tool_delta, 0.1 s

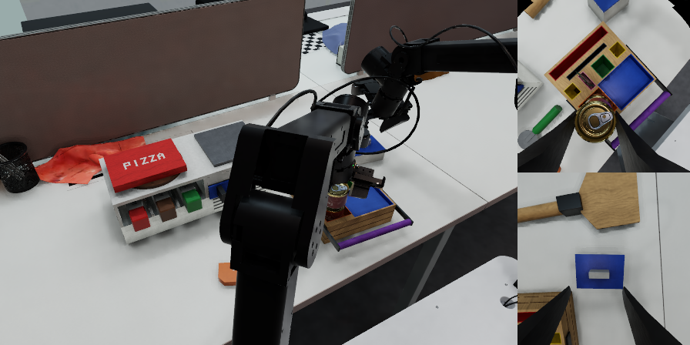R 287 542 795, -11 95 29, 95 1 32, 73. L 158 519 554, 17 90 40, 92 0 -38, 53. Camera 631, 0 65 76, 100 0 0

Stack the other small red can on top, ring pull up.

R500500500500500500501 L500500500500500500459
